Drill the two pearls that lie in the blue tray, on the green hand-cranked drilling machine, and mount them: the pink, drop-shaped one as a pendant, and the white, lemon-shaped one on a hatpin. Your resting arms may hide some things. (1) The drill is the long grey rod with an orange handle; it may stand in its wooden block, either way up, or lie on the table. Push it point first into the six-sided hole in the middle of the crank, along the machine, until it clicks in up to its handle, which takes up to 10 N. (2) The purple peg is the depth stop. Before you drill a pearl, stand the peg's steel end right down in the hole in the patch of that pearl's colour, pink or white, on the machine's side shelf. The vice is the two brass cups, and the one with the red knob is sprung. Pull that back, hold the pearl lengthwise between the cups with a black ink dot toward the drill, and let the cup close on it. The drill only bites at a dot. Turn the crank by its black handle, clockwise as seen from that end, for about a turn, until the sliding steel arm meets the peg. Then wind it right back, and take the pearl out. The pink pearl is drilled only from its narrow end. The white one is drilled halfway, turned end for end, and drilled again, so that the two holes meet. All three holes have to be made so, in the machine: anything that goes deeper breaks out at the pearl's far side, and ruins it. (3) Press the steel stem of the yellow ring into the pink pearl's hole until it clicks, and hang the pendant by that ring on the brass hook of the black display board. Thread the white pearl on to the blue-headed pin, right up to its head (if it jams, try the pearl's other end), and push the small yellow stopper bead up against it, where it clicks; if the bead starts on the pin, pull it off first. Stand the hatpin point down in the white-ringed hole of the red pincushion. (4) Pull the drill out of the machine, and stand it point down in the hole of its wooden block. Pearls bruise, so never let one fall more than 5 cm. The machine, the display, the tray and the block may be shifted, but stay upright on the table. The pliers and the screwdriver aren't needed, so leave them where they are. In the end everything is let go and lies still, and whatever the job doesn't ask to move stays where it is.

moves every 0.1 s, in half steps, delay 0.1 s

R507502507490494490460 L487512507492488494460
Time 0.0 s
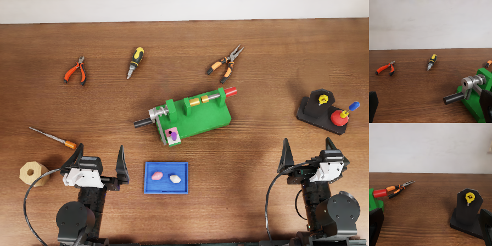C569 R571669304499507600600501501095 L450671302506508600600497495095

R514502514479488479460 L475522511480476489460
R513496521475480469470 L462530515473466484470
R500468523482470465488 L453520518476458482488
R496460524485466462494 L450508518480454480494
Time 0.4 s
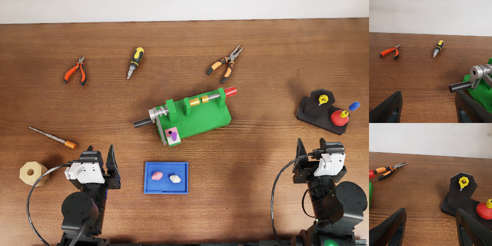C569 R576675306500525597600494501047 L447678303497522598600494504047

R498462524483464460500 L448508518480454480500
R503468525480466460500 L448508518482454479500
R504468527482466459500 L449506520483454480500
R508468528483466458500 L452508520483454480500
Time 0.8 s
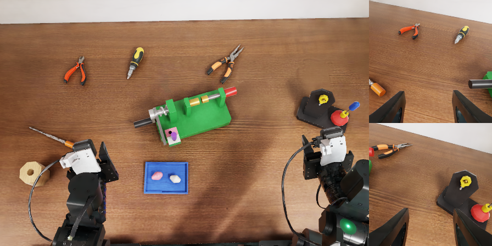C569 R578675309493542590597481517044 L441684305480539590596488526044

R514466528483468458500 L450508521483452480500
R517468531483470458500 L448512518482450479500
R521468533485470456500 L448514518480450480500
R524470533485472456500 L449512520482452482500
